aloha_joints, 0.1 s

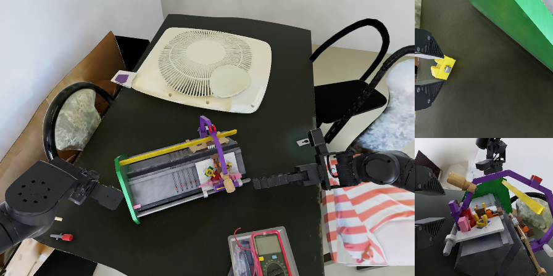R joints -71 -66 99 -94 -110 27 46, 412 -107 100, 4 97 -24, 44 -24 -86, 35. L joints -115 72 -134 -113 -25 20 -59, 493 410 60, 43 26 -87, -79 57 -22, 33. Camera 142 78 750, 57 -8 -82, -13 -99 0
[-1.999, 1.254, -2.341, -1.971, -0.430, 0.357, -1.026, 0.31, -1.241, -1.159, 1.720, -1.646, -1.917, 0.477, 0.798, 0.33]

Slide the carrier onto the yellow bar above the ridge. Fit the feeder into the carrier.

[-1.991, 1.256, -2.287, -1.889, -0.260, 0.339, -1.002, 0.30, -1.243, -1.132, 1.644, -1.581, -1.736, 0.527, 0.844, 0.34]
